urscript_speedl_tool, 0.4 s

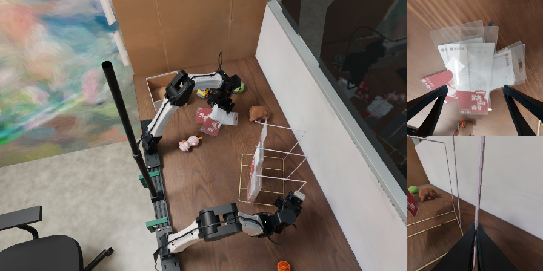R 384 1092 388, 60 16 78, 79 1 -61, 3. L 90 1186 896, 0 100 2, 87 1 -50, 91. Camera 1240, 0 85 52, 100 0 0

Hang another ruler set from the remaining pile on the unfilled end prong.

speedl(in_tool([0.000, 0.000, 0.000, 0.00, 0.00, 0.00]), a=5) # right
rq_move(255) # right
speedl(in_tool([0.000, -0.001, 0.001, 0.01, 0.00, 0.00]), a=5) # left
rq_move(0) # left
